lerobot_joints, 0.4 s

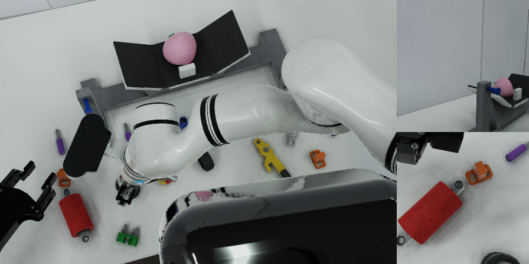R joints 93 126 -156 -45 -104 -50 205, 287 134 43, 13 21 -97, 86 -52 0, 42. L joints -2 -86 154 36 154 -78 -202, 309 269 131, 74 -64 -20, -66 -75 0, 36. Camera 16 71 922, 36 -9 -93, -24 -97 0
{"right_j1.pos": 92.6, "right_j2.pos": 126.3, "right_j3.pos": -155.6, "right_j4.pos": -45.5, "right_j5.pos": -103.9, "right_j6.pos": -50.3, "right_j7.pos": 205.5, "right_grip.pos": 77, "left_j1.pos": -1.7, "left_j2.pos": -86.4, "left_j3.pos": 154.4, "left_j4.pos": 35.7, "left_j5.pos": 153.7, "left_j6.pos": -77.7, "left_j7.pos": -201.7, "left_grip.pos": 66}

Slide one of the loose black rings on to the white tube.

{"right_j1.pos": 92.2, "right_j2.pos": 127.2, "right_j3.pos": -155.8, "right_j4.pos": -44.3, "right_j5.pos": -103.9, "right_j6.pos": -49.8, "right_j7.pos": 204.8, "right_grip.pos": 0, "left_j1.pos": -1.7, "left_j2.pos": -86.4, "left_j3.pos": 154.4, "left_j4.pos": 35.7, "left_j5.pos": 153.7, "left_j6.pos": -77.7, "left_j7.pos": -201.7, "left_grip.pos": 67}
